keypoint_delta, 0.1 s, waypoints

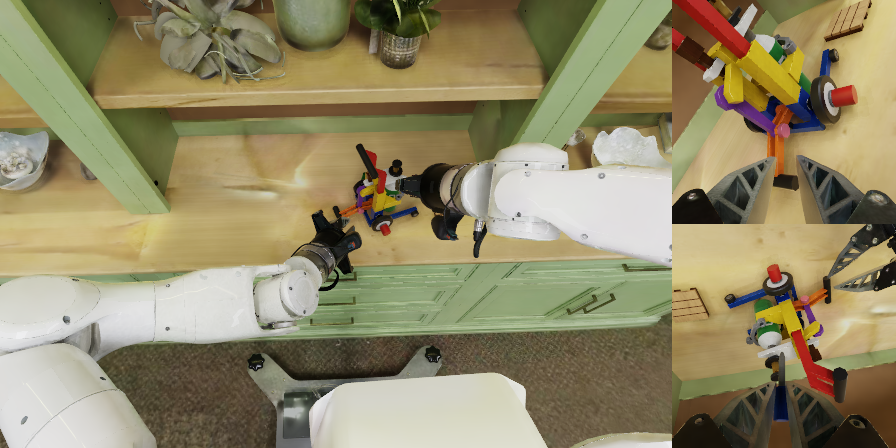R 153 566 417, -22 77 59, -97 -21 -9, 10. L 27 734 417, 40 50 77, 46 61 -64, 15. Camera 809, 0 87 50, 100 0 0

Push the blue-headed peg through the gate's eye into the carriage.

R517518509489485514509495509 L501500500500502498496496503
